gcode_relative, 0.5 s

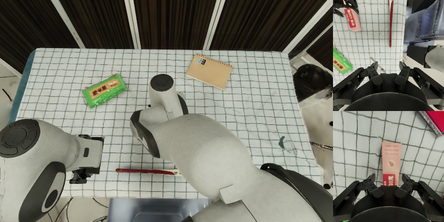R 562 -3 24, 0 0 -100, -98 -20 0, 85. L 341 222 204, -1 0 -100, -100 -2 1, 68. Camera 278 -23 834, 37 1 -93, 4 -100 1

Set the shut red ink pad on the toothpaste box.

T1 G91 G1 X0.0 Y0.2 Z0.3
T2 G91 G1 X0.0 Y0.0 Z0.0 A0.0 B0.0 C0.0 S68.3
